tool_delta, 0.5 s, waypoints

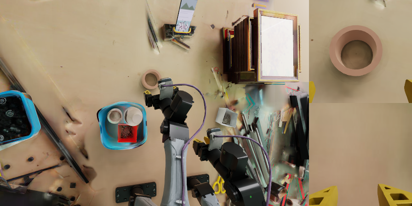R 344 569 -162, -3 91 40, 100 -1 10, 38. L 167 625 56, -12 75 65, 98 -3 21, 92. Camera 723, 23 97 0, 97 -23 0

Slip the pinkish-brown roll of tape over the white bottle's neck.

R500500500500500500499 L484494506504494502501
